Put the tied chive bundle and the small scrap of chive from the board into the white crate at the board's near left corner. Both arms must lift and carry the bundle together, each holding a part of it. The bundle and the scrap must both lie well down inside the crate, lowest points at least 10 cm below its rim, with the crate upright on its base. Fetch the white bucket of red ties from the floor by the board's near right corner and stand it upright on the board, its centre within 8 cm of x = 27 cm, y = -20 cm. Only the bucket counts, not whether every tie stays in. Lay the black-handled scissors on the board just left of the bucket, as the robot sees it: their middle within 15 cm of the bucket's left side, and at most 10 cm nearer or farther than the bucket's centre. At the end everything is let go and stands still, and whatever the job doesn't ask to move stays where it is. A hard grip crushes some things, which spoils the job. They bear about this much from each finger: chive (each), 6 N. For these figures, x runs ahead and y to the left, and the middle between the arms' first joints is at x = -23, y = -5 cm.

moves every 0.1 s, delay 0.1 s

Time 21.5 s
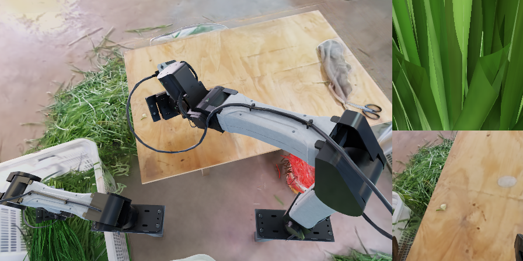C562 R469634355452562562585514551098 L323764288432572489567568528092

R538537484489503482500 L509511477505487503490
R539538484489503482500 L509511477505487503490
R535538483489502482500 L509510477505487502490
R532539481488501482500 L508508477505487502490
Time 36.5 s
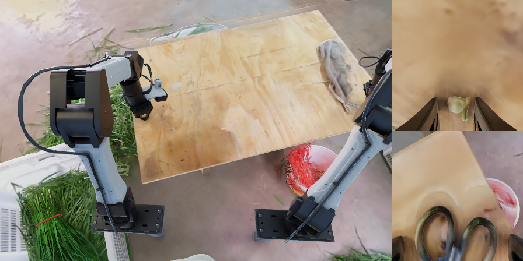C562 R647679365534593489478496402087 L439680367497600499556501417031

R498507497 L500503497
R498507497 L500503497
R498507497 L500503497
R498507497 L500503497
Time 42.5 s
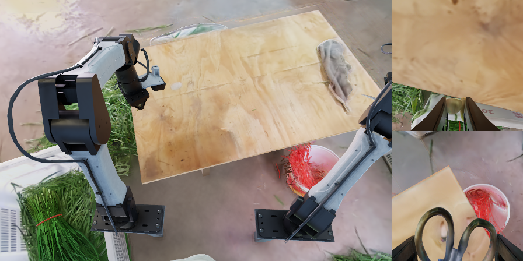C562 R653663361532594489477496403065 L440665367497600499556501417017

R499506499
R499505499
R499504500
R499504500
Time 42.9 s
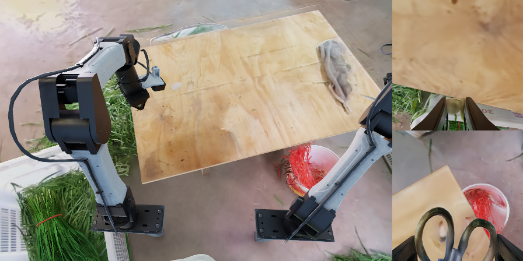C562 R653664361532594488477496403065 L440665367497600499556501417017

R500503500
R500503500
R500503501
R500502501
R500502501
R500502501
R500502501
R500502501
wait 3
R488500503500496500500 L488500492500495500500
R475498505500492500500 L478500486500491500500
R462493507500488500500 L467498480500487500500
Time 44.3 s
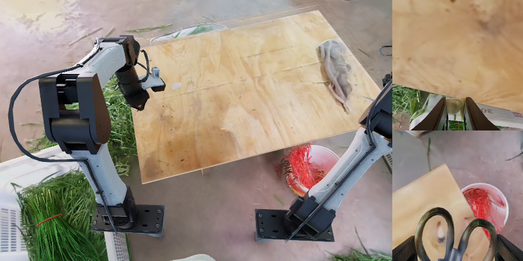C562 R650668360530594486479492403065 L438667364497600495557498418017

R457477513504485497500 L462490481504485500500
R460467518507484495500 L461484484507484501500
R462467517508484495500 L462484484507484501500
R462474516506484497500 L463487484506484501500
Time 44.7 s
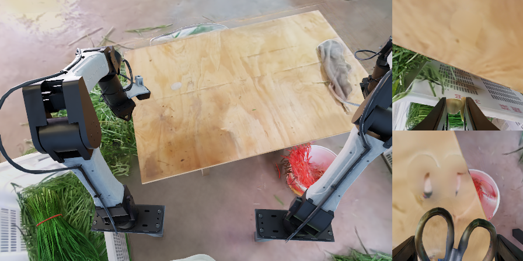C562 R635665362532594490495491401065 L426667356498600494569497428017

R460482513504484498500 L462490483506484501500
R458485513504484499500 L463490482505484501500
R457485512504484499500 L462489483506484502500
R458483513505485498500 L462489483506485502500
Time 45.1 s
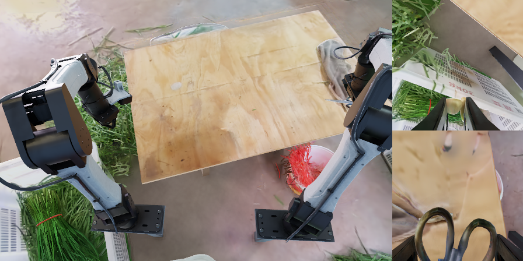C562 R621665365532595495511491401065 L413667348499600493581497441017

R459482514505485498500 L463490482505485502500
R458483514505485499500 L462490481505485502500
R458485513504485499500 L462491481505486502500
R457487511504485499500 L463492480504487503500
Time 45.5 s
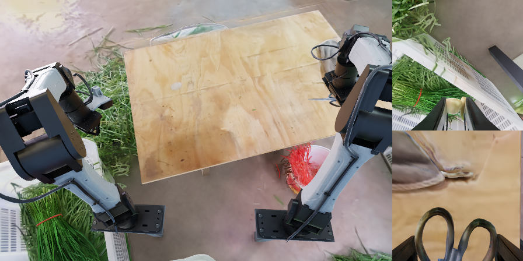C562 R608663369533594502527492404065 L401666340500600494590497457017

R457487511504485499500 L463493479504487503500
R457487512504485500500 L464495479504487503500
R458487513504485500500 L463496478504487503500
R458489512504485500500 L463498478504487504500
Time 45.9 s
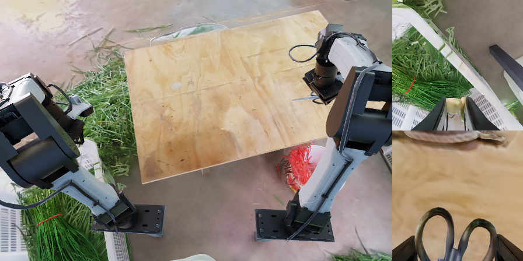C562 R593662373532594507542493410065 L390667331501600494596497473017

R457491511504485500500 L464500477504487504500
R456491511504485500500 L465504477503488503500
R456490513504485500500 L465506476502488503500
R457491513504485500500 L465510476502488503500
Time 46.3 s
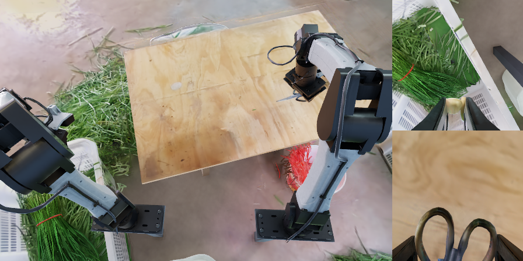C562 R579663376530594512556493418065 L379668322501600496599499488017

R457492513504485501500 L466513476502488502500
R458493514504485501500 L466515475501488502500
R457495515503485501500 L467516475501488502500
R457496516503485501500 L468517475501488503500
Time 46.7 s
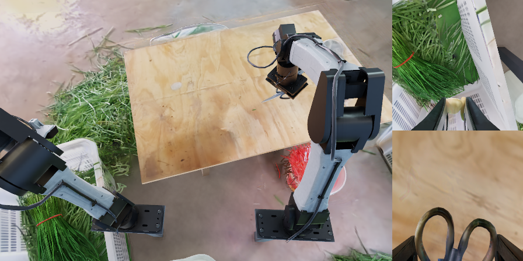C562 R564663380527594519570494429065 L369674311502600496600498505017

R456498518503485501500 L467516475502489503500
R456500518502485501500 L467517475502489504500
R456502518502485501500 L468519475501489503500
R455501518502485501500 L467519475501489504500
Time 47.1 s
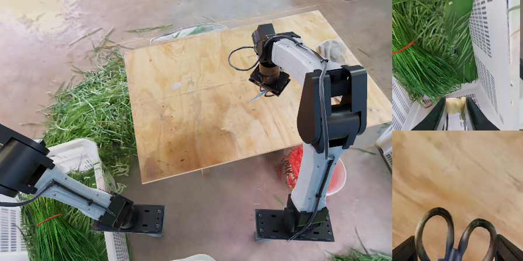C562 R551664383524594522579494439065 L362680302503600496598497517017

R455500517502485501500 L466518475501489504500
R455500518502485501500 L462516475502488505500
R455500517502485501500 L460515475501488506500
R455501516501485501500 L461515475501488506500
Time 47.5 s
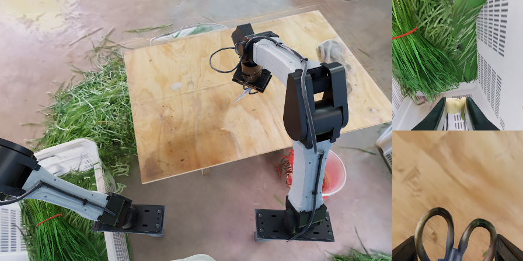C562 R537665388520594527588495452065 L355687293505600496595497530017

R455502514500484501500 L463516474501488505500
R454502513500484501500 L464517473501488505500
R455502511500484500500 L464517472501487505500
R455503511499484500500 L465519473500487505500
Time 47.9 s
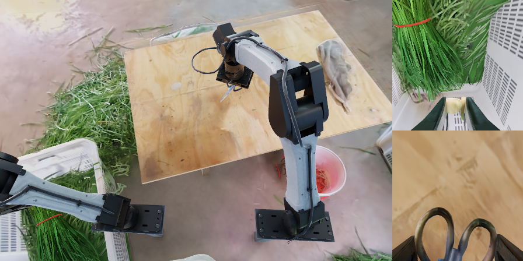C562 R523667393515594531594496467065 L347695283504600497591497541017

R455503511499484500500 L466520474500487504500
R455504510499484500500 L467523475500487504500
R456505508499484500500 L469525475500487504500
R461512506498486500500 L472528477500488504500
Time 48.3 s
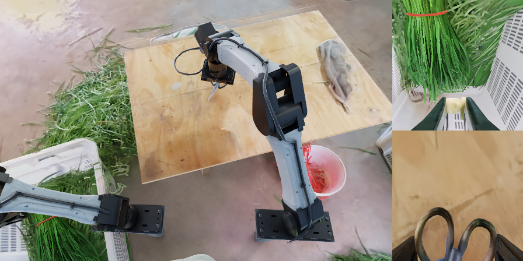C562 R508668397510594533598496482065 L340703275504600497586498551017

R465519505498487500500 L473530478500489504500
R477528502498491500500 L474533481500490504500
R486533501498494500500 L475534482500490504500
R491522501500496501500 L478536485500491504500
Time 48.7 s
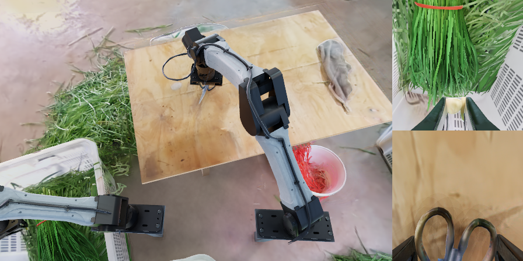C562 R500676398508594532600495492065 L335715269505600497581498558017

R493513502501497501500 L480537487500492504500
R494506502 L483538489500494504500
R494503503 L484539491500495505500
R495503501 L486540493500495505500
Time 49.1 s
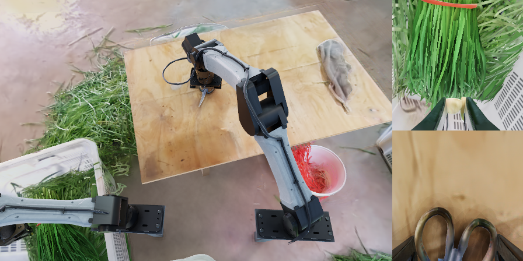C562 R500678399507594533600495493065 L333730266505600497578497562017

R495503500 L487541494500496505500
R496504499 L487541495500496505500
R497503499 L487541495500497505500
R498503499 L487526495500497505500
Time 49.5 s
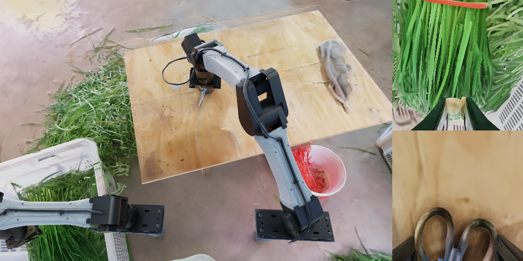C562 R499678399506594533600495494065 L333743266505600497578497562017

R499502499 L487523495500497505500
L487520495500497504500
L486523495500497505500
L492518496500497503500
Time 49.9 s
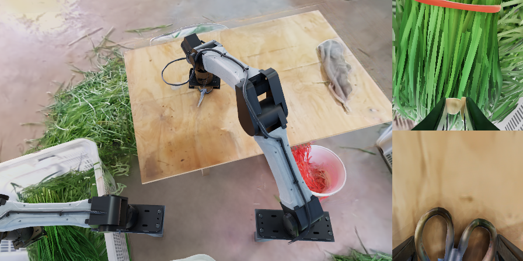C562 R498679399506594533600496494065 L331750266503600497578499562017

L496515496500497502500
L493512496500497502500
L490512495500497503500
L491512495500497503500
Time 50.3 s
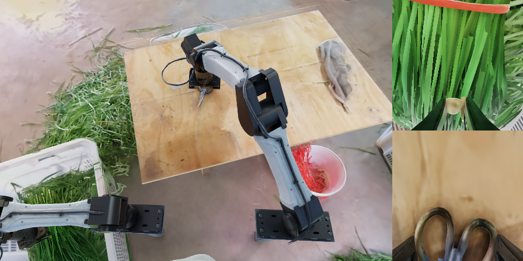C562 R498679399506594533600496494065 L332755266503600497578499562017

L495511496500497503500
L495510496500497502500
L494510496500497502500
L494510496500497502500
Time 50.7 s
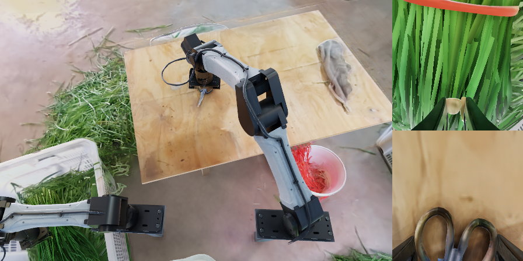C562 R498679399506594533600496494065 L331758266503600497578499562017

L495507496500497502500
L496504496500497502500
L494502496500497502500
L493501496500497503500
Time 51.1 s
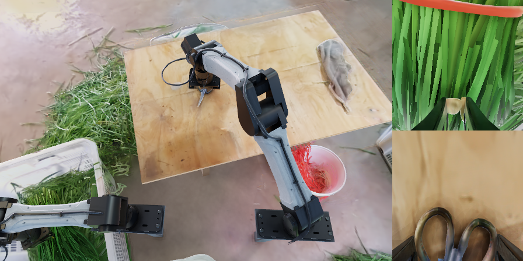C562 R498679399506594533600496494065 L332760266503600497578499562017

L494501496500497502500
L495501496500497502500
L496501496500497502500
L497501497
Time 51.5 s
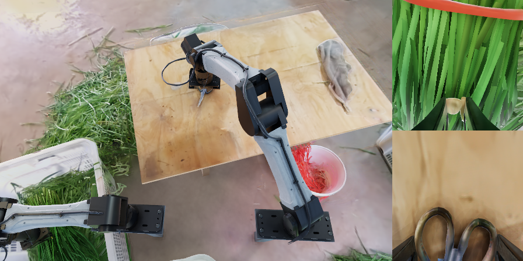C562 R498679399506594533600496494065 L331760265502600497577500564017

L499501499
hold
hold
hold
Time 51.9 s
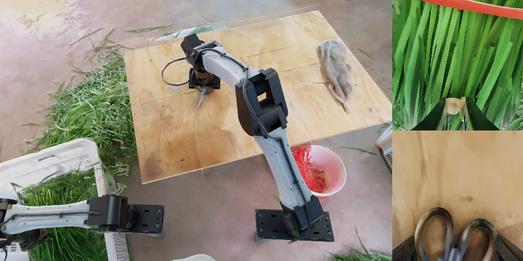C562 R498679399506594533600496494065 L330760264501600497576501565017

hold
hold
R500501500500500500520 L501500501500501499517
R500501500500500500520 L501500500500501499517
R500500500500500500511 L501500500500501499510
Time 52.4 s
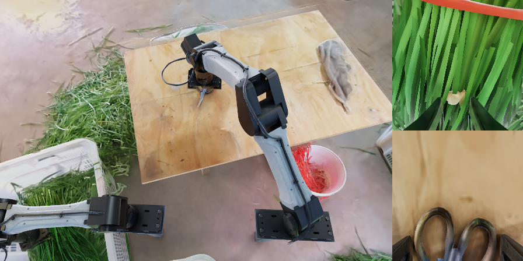C562 R499679399506594533600495494084 L330760264501600497576501565033

hold
hold
hold
R500488499 L501492501
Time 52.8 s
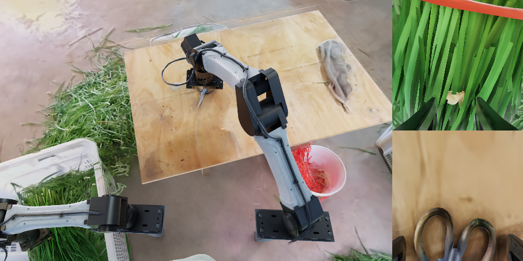C562 R499679399506594533600495494084 L330760264501600497576501565033

R501476499 L501484501
R509466494499502501500 L501474500
R517458491500505502500 L497463500
R525462488501506503500 L488446500500500503500
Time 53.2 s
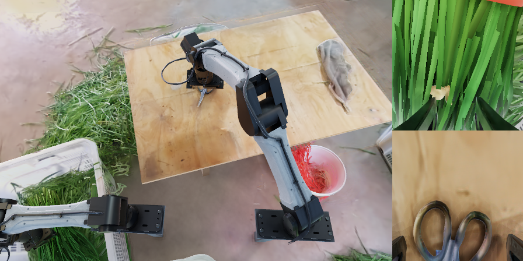C562 R500678396508595529600494495084 L336760265507600498576496565033

R530460487503508505500 L478435499500500506500
R530459493506509506500 L478435499499500507500
R527461500508509507500 L483437499500500506500
R524466501508508507500 L491441500500500503500
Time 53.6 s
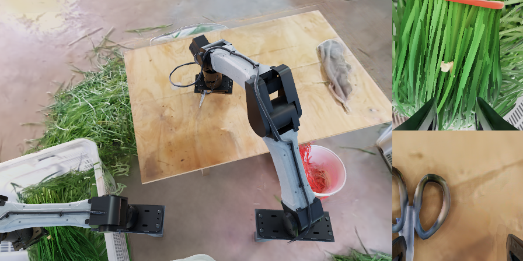C562 R509675389510597524599493489084 L331744265503600497576500565033

R523470499508508506500 L495441500
R516470503508506506500 L495454500
R516468504508507506500 L494451500
R518468503509507506500 L496449500
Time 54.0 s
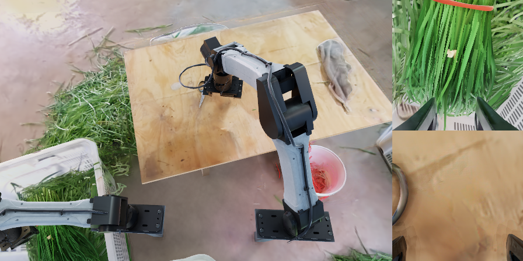C562 R515675385509597523599495484084 L331733265503600497576500565033

R524470498508508506500 L498442500
R519469501508507505500 L495450500
R521469502508507506500 L494448500500500503500
R525471499508508506500 L497448500
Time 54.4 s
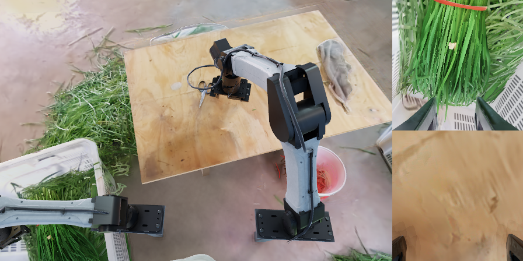C562 R522674382508597523598497478084 L330721264503600497576500565033

R524473497507507505500 L499454501
R528471496507509505500 L497463500
R529471496508509506500 L496474500500500503500
R535473490507510506500 L496481500
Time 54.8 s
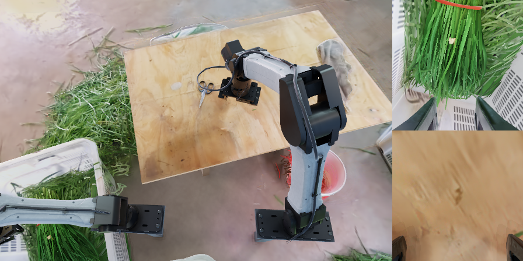C562 R530674377508598521596498472084 L331714265504600497576498565033

R539474489507511506500 L495482500500500503500
R538474491508511505500 L494482500500500504500
R536476490507510505500 L494482500500500504500
R536477490507510505500 L494484500500500504500
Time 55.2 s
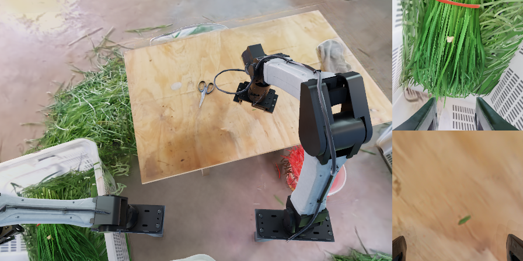C562 R545673369507598519592501460084 L330712264503600497576499565033

R537477489507510505500 L495488500
R538478488507510505500 L499495501
R537478488507509504500 L502502501
R537479488506508504500 L503503501
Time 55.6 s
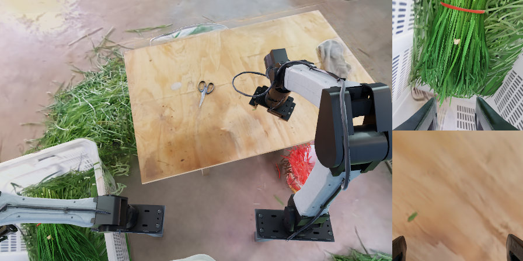C562 R556672362506598517587504450084 L329709264501600497576501565033

R537480487506507503500 L501502501
R538481486506507503500 L501502501
R538482484505507503500 L501502501
R537482484505507503500 L501502500
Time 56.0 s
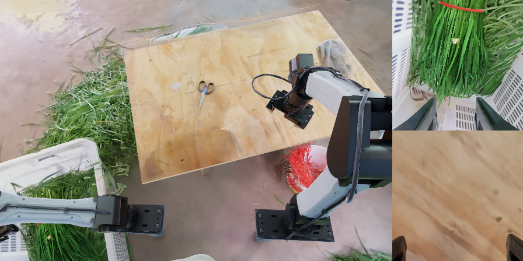C562 R569672356504599517580507441084 L330709264501600497576501565033

R537483483504506502500
R537484481504506502500
R537484480503506502500
R537485480503506502500
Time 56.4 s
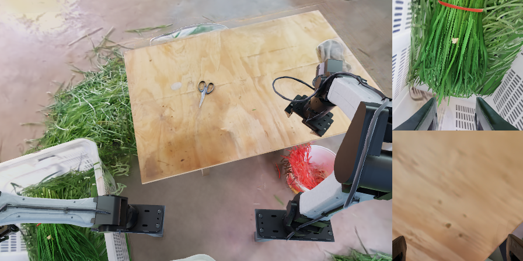C562 R581671350503599516573508433084 L330709264501600497576501565033

R536485480503505502500
R536486479503505502500
R536487478503505502500
R535489478503505502500
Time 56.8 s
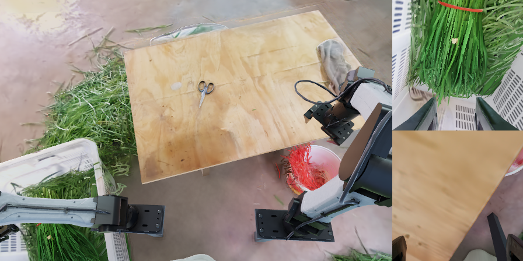C562 R594671342501599514566510425084 L330709265501600497576501565033

R535492479503505501500
R534497480503505501500
R534502481502505502500
R532510481501504502500
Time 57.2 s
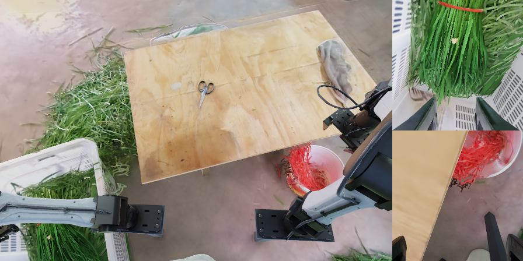C562 R605672335500599514558511420084 L330709265501600497576501565033

R533513483502504501500
R532515487503504500500
R532518488504504499500
R530522489503503499500
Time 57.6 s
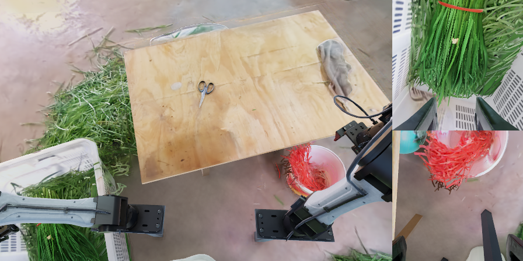C562 R615682327496599511551512415084 L330709265501600497576501565033

R529524490503503499500
R527526492504503498495
R526527493504503498495
R525528494504503497495
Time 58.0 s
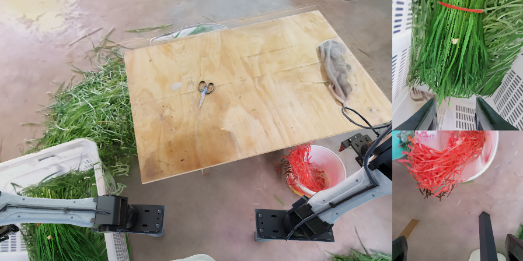C562 R621692323494599510547512412080 L329709265501600497576501565033

R526529496504502497495
R526530496504502497495
R527530495504502497495
R528529495504503496495
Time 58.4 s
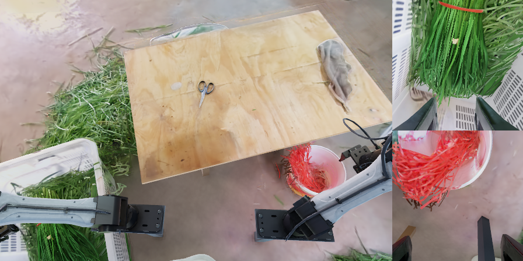C562 R625705319493599510543512411073 L329709265501600497576501565033

R530528496504503496495
R533527498504503495495
R535527499504503495495
R535527498504503495495
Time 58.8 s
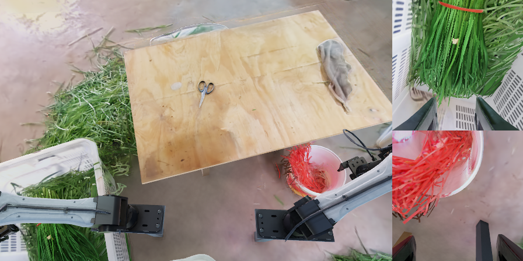C562 R629718315491599509539512409066 L329709265501600497576501565033

R534528497504503495495
R533529497504503495500
R531530497504503496500
R529531500504502496500
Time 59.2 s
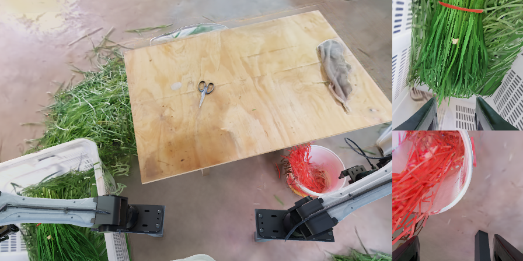C562 R634731313491599510535512407062 L329709265501600497576501565033

R527532501503502496500
R522519503503501496500
R519516505503501496500
R519514505503501495500
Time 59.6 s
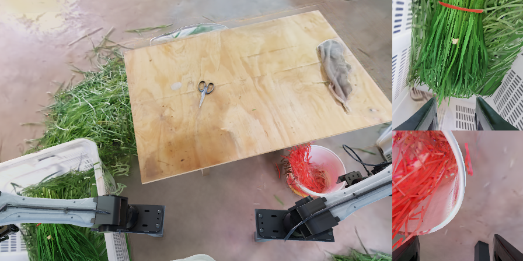C562 R636742312491599510534512407062 L329709265501600497576501565033

R520517506503501495500
R516511504503501497500
R515508505503501497500
R516505506503501497500
